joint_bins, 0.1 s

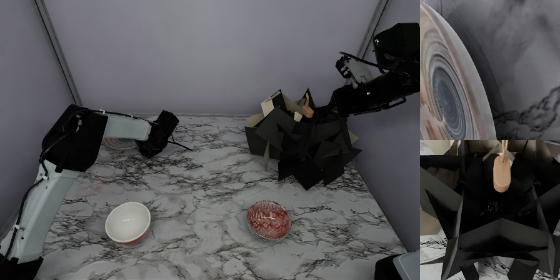R joints 10 79 90 -60 -2 -4, 350 -338 310, 64 14 -75, 24 -97 2, 56. L joints -29 141 103 -28 -48 28, 529 259 22, 60 53 -60, -41 -44 -80, 8. Camera -184 -2 647, 76 -1 -65, 0 -100 1

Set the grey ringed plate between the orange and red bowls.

128 128 128 128 128 128 153 128 128 128 128 128 128 0
